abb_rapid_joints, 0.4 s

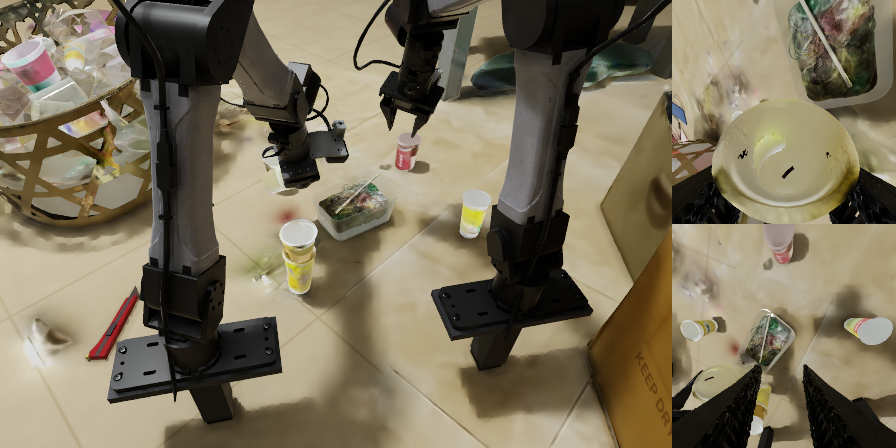R joints 8 103 76 -50 0 43, 373 -169 233, 21 3 -98, -58 -80 -15, 45. L joints -28 113 60 -10 -7 61, 389 33 148, 46 -12 -88, -89 -8 -46, 63. Camera -331 102 679, 71 -14 -69, -20 -98 0
T_ROB_R: MoveAbsJ [7.6,103.4,75.7,-50.1,-0.5,43.2], vmax, fine, tool0;
T_ROB_R: g_MoveTo 45.2;
T_ROB_L: MoveAbsJ [-27.8,112.8,60.3,-9.5,-6.8,60.5], vmax, fine, tool0;
T_ROB_L: g_MoveTo 63.3;

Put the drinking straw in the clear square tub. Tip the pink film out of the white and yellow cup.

T_ROB_R: MoveAbsJ [2.3,87.4,65.6,-43.0,-2.9,26.7], vmax, fine, tool0;
T_ROB_R: g_MoveTo 55.3;
T_ROB_L: MoveAbsJ [-33.1,119.7,69.4,-19.7,-20.5,58.4], vmax, fine, tool0;
T_ROB_L: g_MoveTo 61.8;
